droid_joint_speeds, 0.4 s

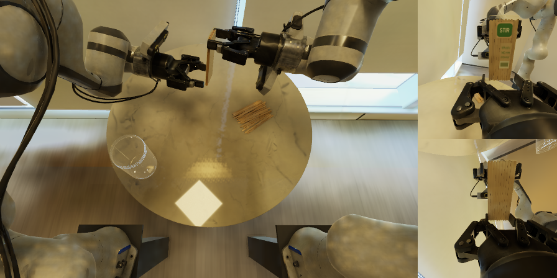R joints -28 4 37 -139 109 107 -132, 513 -4 334, 26 97 0, -94 25 25, 60. L joints -8 31 5 -116 -82 83 -48, 487 13 221, -26 -97 0, -94 25 25, 80. Camera 68 7 718, 40 0 -92, 1 -100 0

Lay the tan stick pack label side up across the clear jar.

[0.00, 0.00, 0.00, 0.00, 0.00, 0.00, 0.00, 0.47, -0.01, 0.00, 0.00, 0.00, 0.00, 0.00, 0.00, 0.12]
